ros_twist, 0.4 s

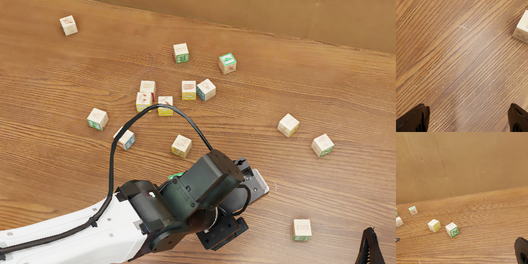R 245 -229 195, 99 13 -2, 13 -97 -21, 98. L 277 20 100, 47 -36 -81, -72 -69 -11, 58. Camera 2 10 819, 49 11 -87, 23 -97 0

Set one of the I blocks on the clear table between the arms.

right_twist: {linear: {x: 0.000, y: 0.000, z: 0.000}, angular: {x: 0.00, y: 0.00, z: 0.00}}
right_gripper: {position: 0.098}
left_twist: {linear: {x: 0.019, y: -0.126, z: -0.036}, angular: {x: 0.34, y: 0.34, z: -0.51}}
left_gripper: {position: 0.058}
